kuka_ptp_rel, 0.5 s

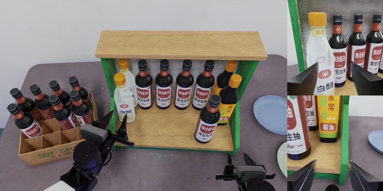R joints 17 35 6 14 17 3, 276 -266 135, 96 1 -27, 1 -100 1, 46. L joints -31 73 31 43 -10 1, 366 124 247, 94 -34 0, -34 -94 0, 46. Camera -21 3 871, 60 5 -80, 2 -100 -5

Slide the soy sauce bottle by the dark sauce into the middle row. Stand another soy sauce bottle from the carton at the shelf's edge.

R: PTP_REL {A1 27.25, A2 43.97, A3 7.81, A4 29.54, A5 30.27, A6 11.16}
R: GRIP(46.2)
L: PTP_REL {A1 10.88, A2 0.78, A3 -5.25, A4 6.51, A5 -22.84, A6 -0.30}
L: GRIP(47.4)
